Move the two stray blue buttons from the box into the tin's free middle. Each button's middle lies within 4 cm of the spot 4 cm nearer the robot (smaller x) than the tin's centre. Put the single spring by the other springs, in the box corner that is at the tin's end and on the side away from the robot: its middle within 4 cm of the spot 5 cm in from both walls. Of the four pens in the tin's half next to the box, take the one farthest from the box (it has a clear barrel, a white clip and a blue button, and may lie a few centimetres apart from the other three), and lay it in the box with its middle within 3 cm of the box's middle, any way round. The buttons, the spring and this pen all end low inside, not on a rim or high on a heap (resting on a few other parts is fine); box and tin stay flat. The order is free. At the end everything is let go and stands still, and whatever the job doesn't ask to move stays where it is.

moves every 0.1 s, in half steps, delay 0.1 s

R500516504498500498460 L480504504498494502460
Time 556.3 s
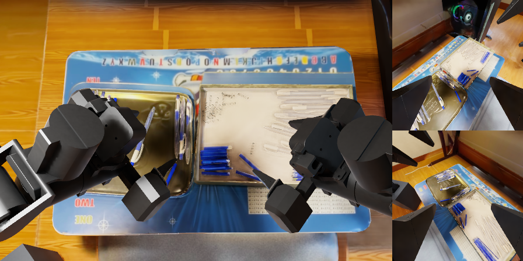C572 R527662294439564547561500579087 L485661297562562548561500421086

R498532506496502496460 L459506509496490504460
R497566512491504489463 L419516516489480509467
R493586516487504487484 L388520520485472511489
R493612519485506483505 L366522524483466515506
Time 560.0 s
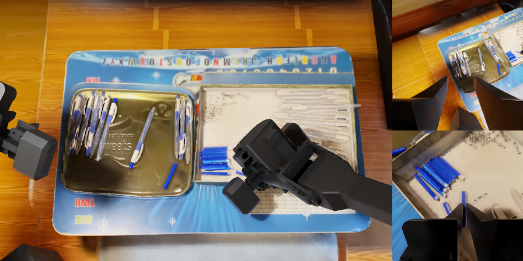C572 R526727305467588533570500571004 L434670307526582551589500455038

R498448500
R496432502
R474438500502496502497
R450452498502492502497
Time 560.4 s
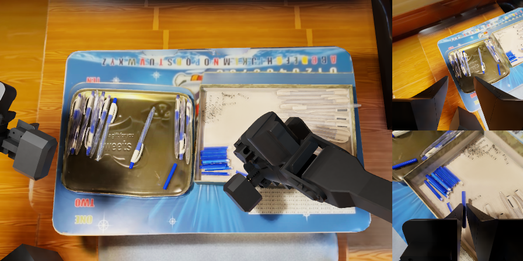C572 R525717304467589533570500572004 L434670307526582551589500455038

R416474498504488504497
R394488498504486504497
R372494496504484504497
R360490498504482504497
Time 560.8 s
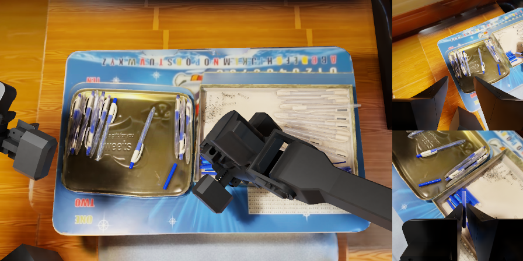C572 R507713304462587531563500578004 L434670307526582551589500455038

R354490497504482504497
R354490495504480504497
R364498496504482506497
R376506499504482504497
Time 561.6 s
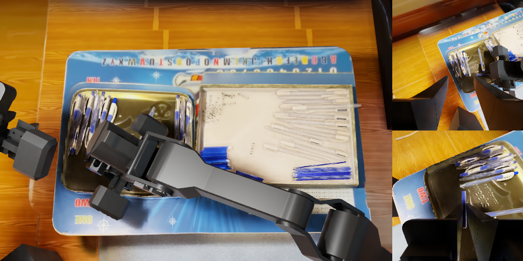C572 R460719302453585524545500589004 L434670307526582551589500455038

R494528500
R496522502
R498512500
R500504502
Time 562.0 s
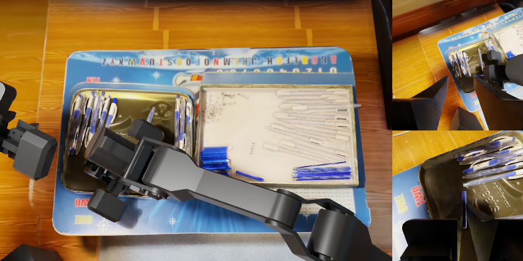C572 R459725302453585524544500590004 L434670307526582551589500455038

hold
hold
R498494502
R498496500
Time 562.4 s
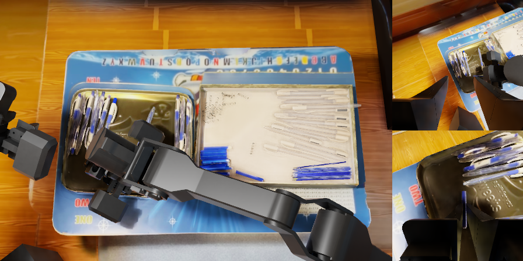C572 R459726302453585524544499590004 L434670307526582551589500455038

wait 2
R498498502500500502516
R500496502500500502516
R500488500500500500514
R502474500
R502454500
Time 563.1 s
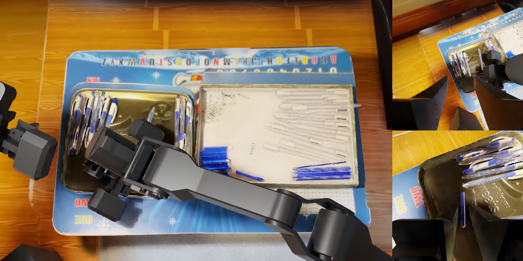C572 R459724303453585524545499590018 L434670307526582551589500455038

R504444498
R520452501498510500500
R536466505496520500500
R559488510494536500500
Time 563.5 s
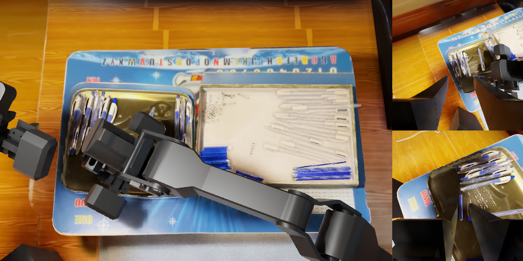C572 R461714303454585525548500588019 L434670307526582551589500455038

R577500514494544500500
R595506513492554497500
R605504516492560497500
R615504519492566497500
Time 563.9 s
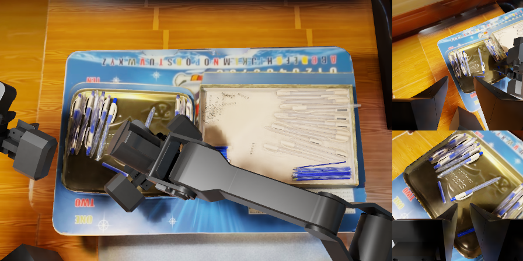C572 R477713305465587536573502568019 L434670307526582551589500455038

R619506517490568497500
R623506517490568497500
R623508517490568497500
R615510517492564497500
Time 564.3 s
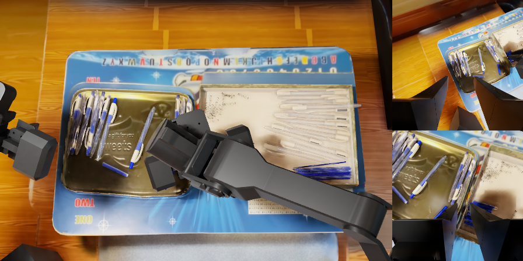C572 R501713308486589543596502527019 L434670307526582551589500455038

R607512514492560497500
R591512511494552500500
R578512508494544500500
R556510506496532500500
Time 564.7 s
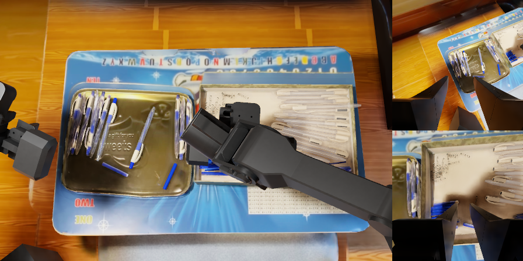C572 R521715311504591541599501487019 L434670307526582551589500455038

R534506505498520500500
R516506501498510500500
R504502498
hold
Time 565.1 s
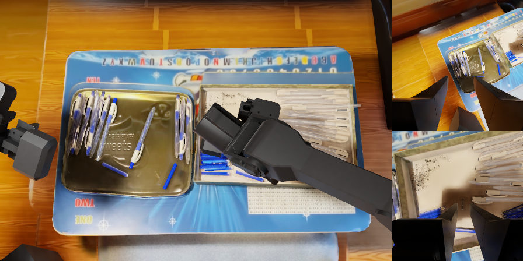C572 R527716312510591539597500475019 L434670307526582551589500455038

hold
hold
R500514500
R500524500
R500540500
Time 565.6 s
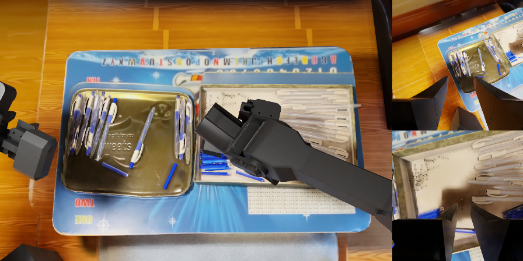C572 R527717312510592539597500475019 L434670307526582551589500455038

R500548500
R500544500
R500536500
R500520500
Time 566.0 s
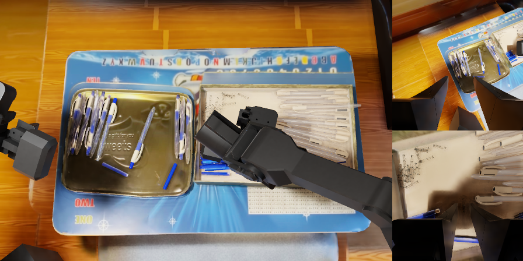C572 R527726311510592539597500475019 L434670307526582551589500455038

R500512498
R500504498
hold
hold
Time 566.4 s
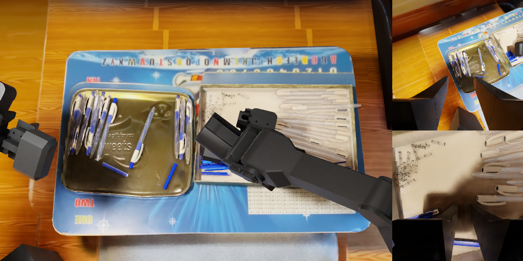C572 R527727311510591539597501475019 L434670307526582551589500455038

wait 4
R500504500500500498482
R500506500500500498482
R500498500500500500494
hold
